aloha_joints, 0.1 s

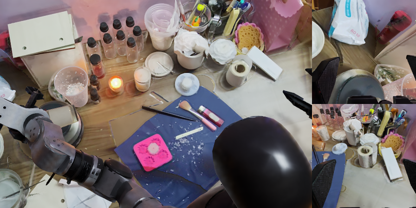R joints 5 -26 -57 -33 19 52 69, 230 -274 178, 88 38 -29, 39 -92 -5, 82. L joints -60 25 51 10 -17 77 16, 407 353 170, 78 30 -55, 57 -72 41, 82. Camera -43 183 987, 38 -14 -91, -35 -94 0
[-1.046, 0.445, 0.894, 0.171, -0.304, 1.340, 0.285, 1.00, 0.093, -0.445, -0.997, -0.572, 0.328, 0.902, 1.197, 1.00]

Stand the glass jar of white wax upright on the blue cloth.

[-1.252, 0.365, 1.008, 0.250, -0.208, 1.346, 0.551, 1.00, 0.093, -0.445, -0.997, -0.572, 0.328, 0.902, 1.197, 1.00]
